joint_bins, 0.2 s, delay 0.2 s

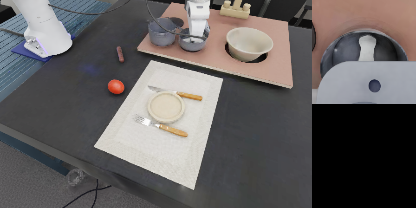R joints 20 35 -2 -110 1 145 42, 595 197 66, 1 0 -100, 36 -93 1, 46. Camera 713 -467 499, -24 54 -81, 92 38 -1

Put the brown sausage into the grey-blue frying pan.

128 128 128 128 128 128 128 147
